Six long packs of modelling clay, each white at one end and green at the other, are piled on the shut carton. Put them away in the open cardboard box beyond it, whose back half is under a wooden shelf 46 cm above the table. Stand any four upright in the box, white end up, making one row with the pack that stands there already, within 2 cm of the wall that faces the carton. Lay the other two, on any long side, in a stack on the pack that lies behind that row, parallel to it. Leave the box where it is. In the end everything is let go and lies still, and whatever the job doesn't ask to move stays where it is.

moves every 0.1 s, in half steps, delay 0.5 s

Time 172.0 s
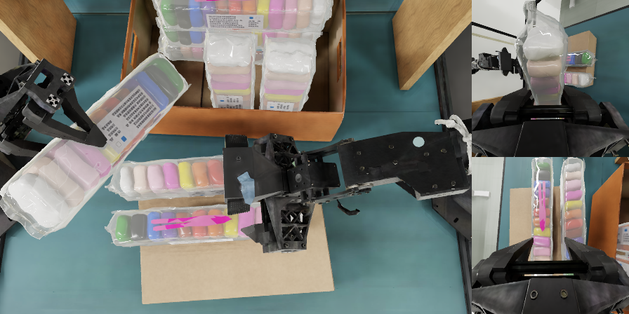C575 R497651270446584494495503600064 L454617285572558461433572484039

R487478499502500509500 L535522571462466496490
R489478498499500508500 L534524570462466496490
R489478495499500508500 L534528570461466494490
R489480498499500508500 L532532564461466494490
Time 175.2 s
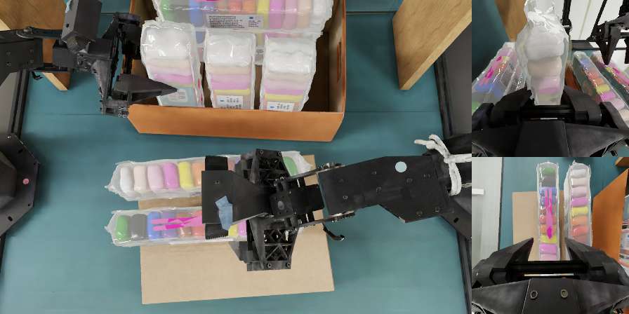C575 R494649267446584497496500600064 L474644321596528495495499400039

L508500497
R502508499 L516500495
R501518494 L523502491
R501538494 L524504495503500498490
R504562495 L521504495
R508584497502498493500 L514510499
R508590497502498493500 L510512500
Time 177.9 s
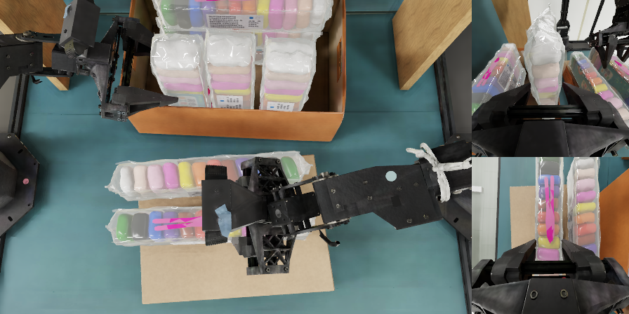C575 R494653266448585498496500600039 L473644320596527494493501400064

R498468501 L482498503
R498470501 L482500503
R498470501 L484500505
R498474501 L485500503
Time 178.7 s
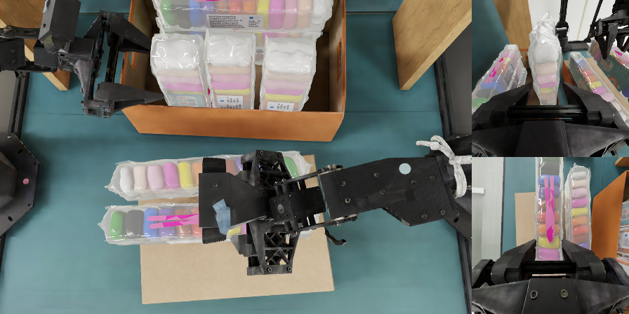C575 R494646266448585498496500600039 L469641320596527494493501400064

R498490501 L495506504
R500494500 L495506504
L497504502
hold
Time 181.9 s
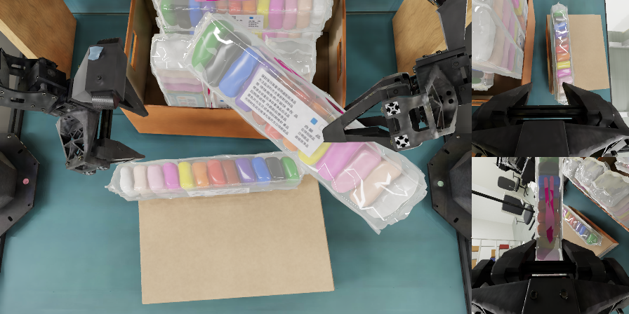C575 R522603287411544491536582545039 L464643294558581495502493400064

R521516539461528504490 L537504476508500507500
R521518539461526504490 L532500479506500505500
R520522540461526504490 L524494485
R518524541460526502490 L517490493
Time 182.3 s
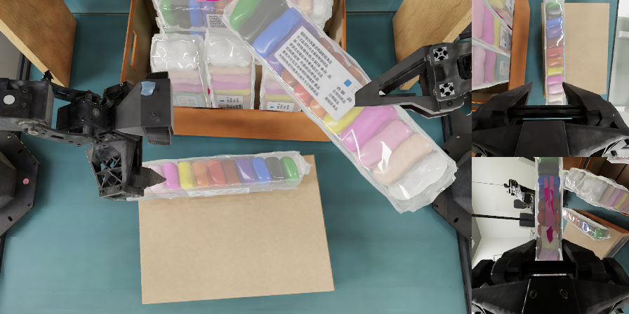C575 R529598293406535497533592520039 L471647287545589500506496400064

R517528540457524502490 L514486495502504493500
R514532539457524502490 L513486498502504493500
R512536541455524503490 L513486498502502493500
R508540538454522502490 L512486496501502494500
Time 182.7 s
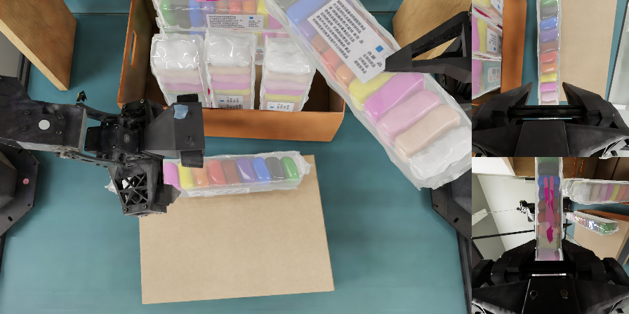C575 R535596298404528505528596497039 L474650284540592502508499400064

R504544539454522502490 L511488495
R500552540453520500490 L506492495
R494558539452518498490 L503496498
R491564542450518497490
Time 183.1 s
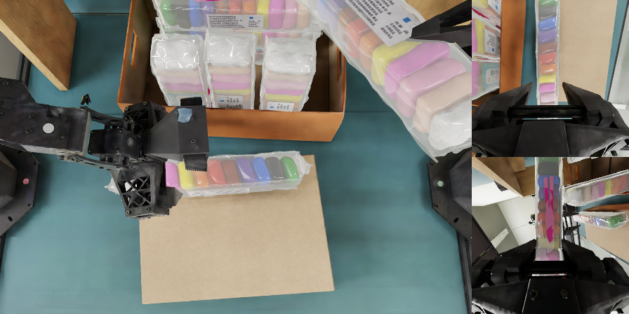C575 R541594304404522515516593468039 L475650284540592503508500400064

R484576539448516496490
R478584538446514495490
R473594537446514490490
R470600537445512489490
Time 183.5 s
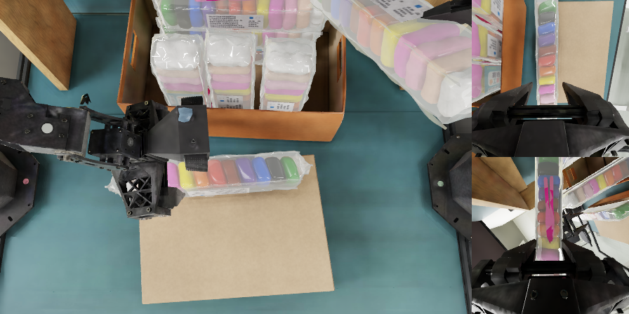C575 R544596310405521522505583445039 L476648283541591503507500400064

R468608531446510487490
R469614528445510486490
R469618522445510483490
R470620517447508482490
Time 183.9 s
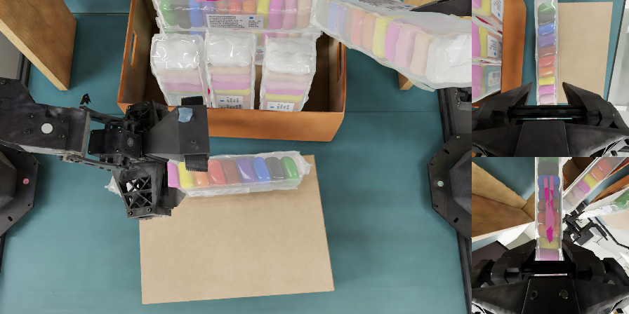C575 R543604314407525525498565424039 L476648283542591503507500400064

R480596510461504484490
R482592503464504484490
R483592500462504486490
R483596497461502484490
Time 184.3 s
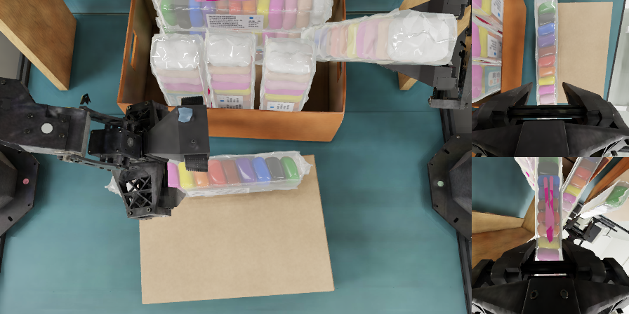C575 R539617318409536522495542410040 L476648283542591503507500400064

R486574495471500487490
R490566493473500487490
R491566492473502487490
R492566489473500487490
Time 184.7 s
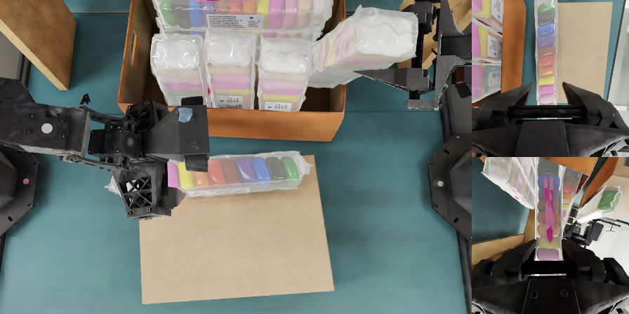C575 R537627320412543518494528404040 L476648283542591503507500400064

R493562488475500489490
R495558489477500489490
R493556488478500491490
R493554488480500490490
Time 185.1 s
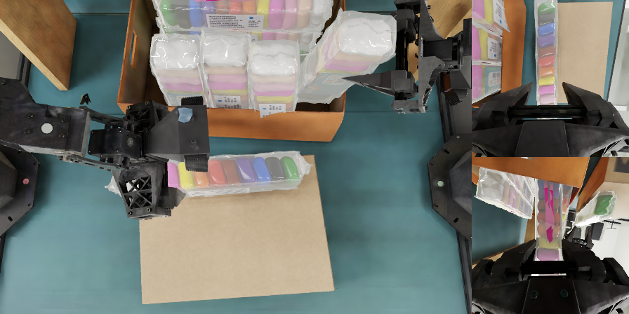C575 R535635321414549514493516402040 L476648283542591503507500400064

R495554489480500490490
R496552488481498491490
R496544488484498492490
R500538490487498492490
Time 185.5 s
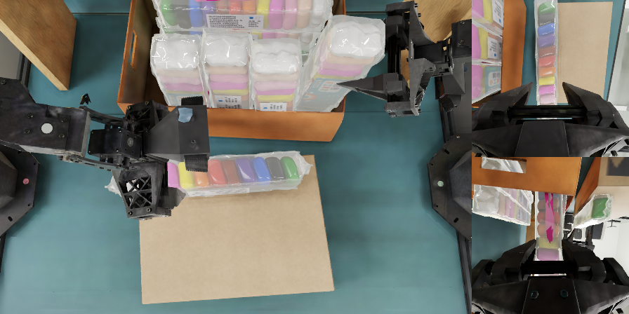C575 R534638320415551512492510401040 L476648283542591503507500400064

R500536490487500492490
R501536492487500492490
R501536492490500493490
R500526493491498494490
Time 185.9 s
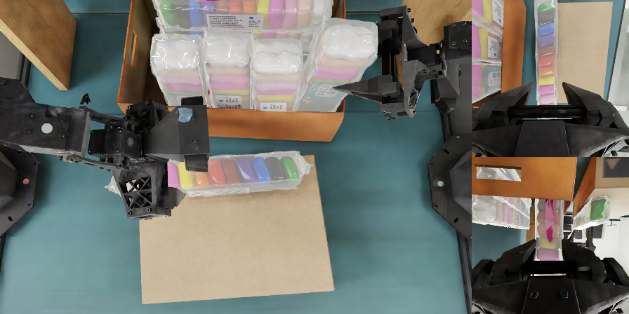C575 R533641320415553509492505400040 L476648283542591503507500400064

R499516496495500496490
R500510497
R500506497
R500502500
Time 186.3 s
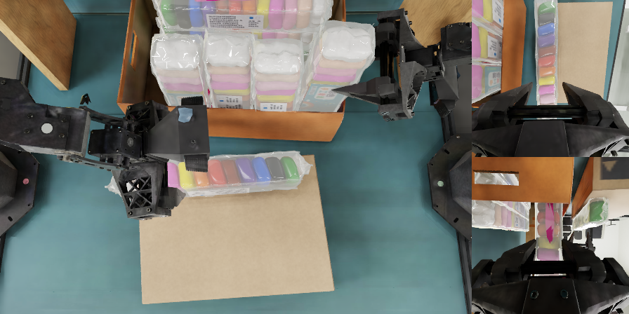C575 R533644319416554508492502400040 L476648283542591503507500400064

hold
hold
hold
R500502500 L500510500
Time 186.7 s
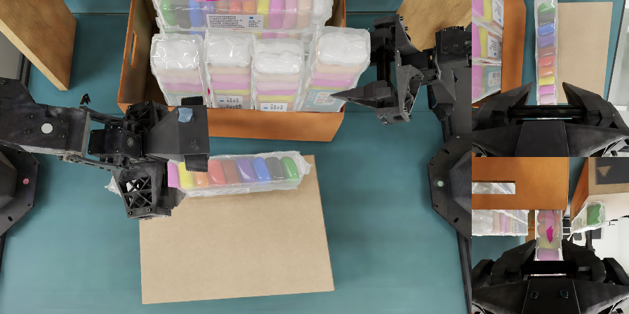C575 R533645319417556506492500400040 L476648283542591503507500400064

R500506500 L500520500
R500514500501498502490 L501542502501500502500
R499520498 L500562503
R500526500 L497576502
R501526502 L497580502
R503518500 L497560502
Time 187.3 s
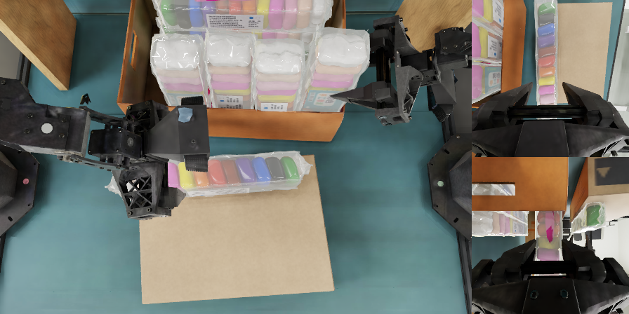C575 R533646319417556506492500400040 L477648283543590502507500400064

R503512500 L495536504
R503510500 L494522502
R503510500 L494518502
R503510500502500499525 L495518504501498504460
